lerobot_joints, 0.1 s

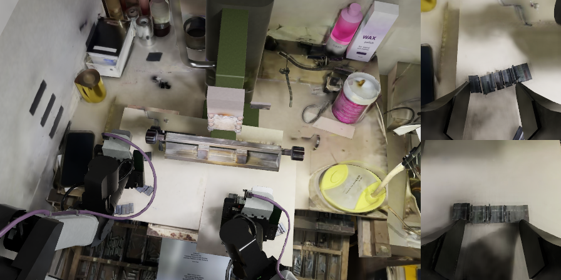R joints 42 75 7 35 40 23, 259 -128 21, 90 -5 -42, -5 -100 0, 71. L joints -12 92 18 46 -8 -4, 352 178 20, 89 -4 -45, -5 -100 0, 59. Camera 9 -44 901, 43 2 -90, 9 -100 2
{"right_j1.pos": 42.0, "right_j2.pos": 75.4, "right_j3.pos": 7.2, "right_j4.pos": 34.9, "right_j5.pos": 40.0, "right_j6.pos": 22.8, "right_grip.pos": 82, "left_j1.pos": -12.0, "left_j2.pos": 91.6, "left_j3.pos": 18.3, "left_j4.pos": 46.3, "left_j5.pos": -7.8, "left_j6.pos": -4.1, "left_grip.pos": 68}

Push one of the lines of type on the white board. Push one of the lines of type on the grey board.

{"right_j1.pos": 41.0, "right_j2.pos": 76.0, "right_j3.pos": 8.5, "right_j4.pos": 34.6, "right_j5.pos": 38.0, "right_j6.pos": 21.1, "right_grip.pos": 82, "left_j1.pos": -11.4, "left_j2.pos": 92.4, "left_j3.pos": 19.4, "left_j4.pos": 46.0, "left_j5.pos": -5.6, "left_j6.pos": -2.4, "left_grip.pos": 68}
